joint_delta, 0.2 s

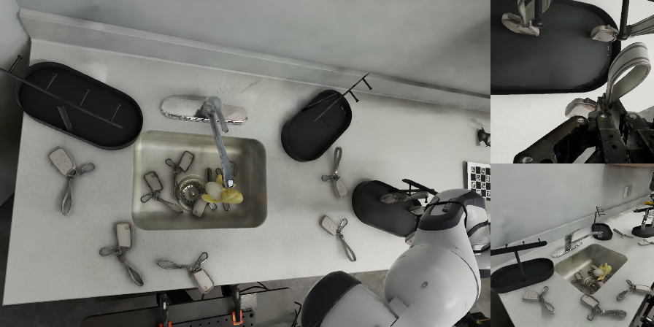R joints -10 50 -62 -95 49 138 108, 357 -670 321, 4 -39 -92, -26 -89 37, 9. Camera 441 204 1018, 15 -36 -92, -4 -93 36

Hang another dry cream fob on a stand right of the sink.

R498509499507503493499491
